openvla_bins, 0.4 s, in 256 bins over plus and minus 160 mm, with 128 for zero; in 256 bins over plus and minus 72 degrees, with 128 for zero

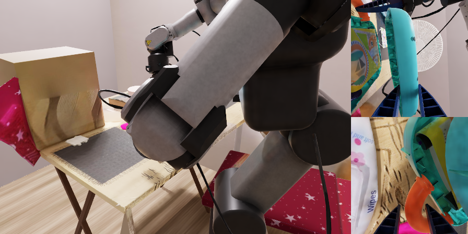R -55 -25 1103, 11 99 1, 54 -5 -84, 34. L 28 -49 885, 30 -36 88, 5 -92 -39, 24. Camera 459, 0 -92 -40

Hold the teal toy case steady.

128 131 128 128 128 128 0 128 132 131 128 129 127 0
